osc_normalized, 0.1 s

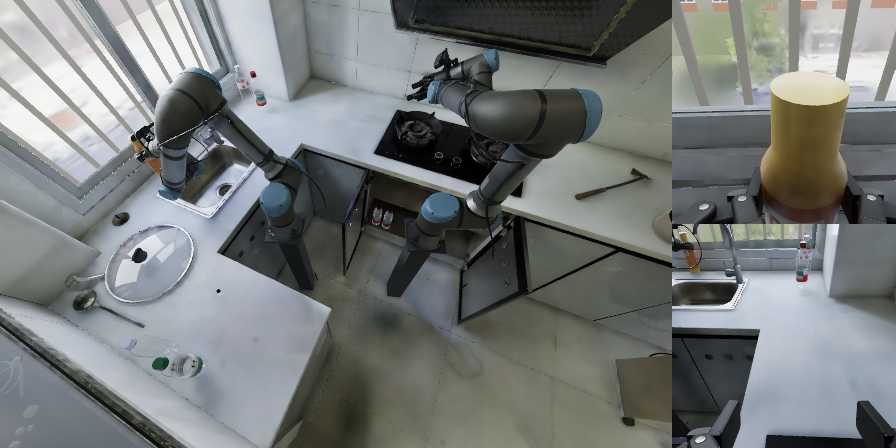R 506 -202 329, 25 81 -53, 95 -30 -1, 87. L 272 999 159, 34 84 -42, 93 -38 0, 57. Camera -562 7 977, 52 7 -85, 8 -100 -3

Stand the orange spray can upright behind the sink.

[0.000, 0.000, 0.000, 0.000, 0.000, 0.000, -0.99, 0.000, 0.000, -0.002, 0.000, 0.000, 0.000, 0.60]
